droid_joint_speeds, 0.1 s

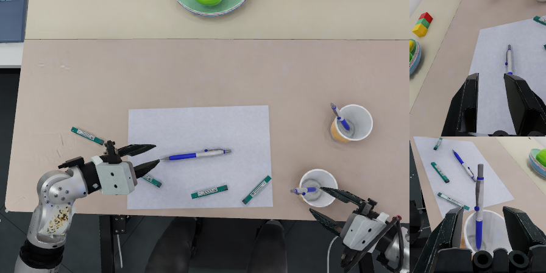R joints 24 -47 -32 -20 33 -11 71, 186 -189 125, 48 80 -36, 87 -38 30, 39. L joints -9 55 10 -27 -19 15 -63, 259 109 130, 41 -80 -44, -88 -22 -42, 24. Camera 164 -25 864, 18 5 -98, 3 -100 -5

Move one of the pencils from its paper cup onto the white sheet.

[-0.20, 0.04, 0.39, -0.15, -0.26, 0.19, -0.30, 0.53, 0.00, 0.00, 0.00, 0.00, 0.00, 0.00, 0.00, 0.71]
